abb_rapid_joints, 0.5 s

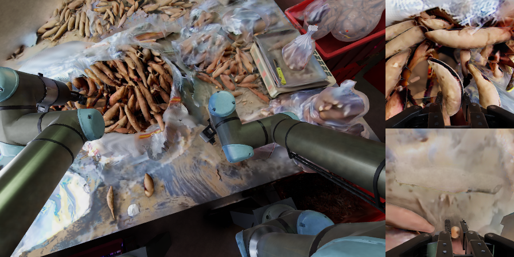R joints 90 -84 135 -145 -98 67, 401 -188 804, 6 -12 -99, 91 41 0, 15. L joints 78 -80 111 -151 -89 26, 640 302 978, 49 -7 -87, 53 82 23, 29. Camera 161 -3 1536, 38 -10 -92, -28 -96 -1
T_ROB_R: MoveAbsJ [90.4,-83.9,135.2,-144.6,-97.8,66.8], vmax, fine, tool0;
T_ROB_R: g_MoveTo 15.1;
T_ROB_L: MoveAbsJ [78.3,-80.2,111.3,-150.8,-88.9,25.9], vmax, fine, tool0;
T_ROB_L: g_MoveTo 29.1;

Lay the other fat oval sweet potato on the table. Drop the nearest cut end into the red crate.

T_ROB_R: MoveAbsJ [90.6,-90.3,132.1,-135.4,-97.8,67.0], vmax, fine, tool0;
T_ROB_R: g_MoveTo 0.0;
T_ROB_L: MoveAbsJ [78.3,-82.6,108.4,-145.8,-88.9,25.9], vmax, fine, tool0;
T_ROB_L: g_MoveTo 0.0;
